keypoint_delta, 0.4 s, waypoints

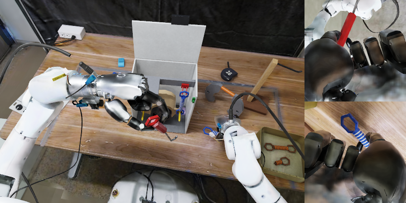R 272 816 367, 0 100 0, -34 0 -94, 14, tips 7 -146 239, 6 -167 239, 13 -140 144, 30 -147 140, 45 -146 123. L 10 441 223, 64 49 -59, 77 -37 52, 15, tips -37 146 235, -38 171 236, -17 145 148, 0 152 138, 18 158 127. Camera 887, 0 84 54, 100 0 0

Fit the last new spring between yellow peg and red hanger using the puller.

R497490456401482503419482527 L500500500488506492512495508t500500500i500499500
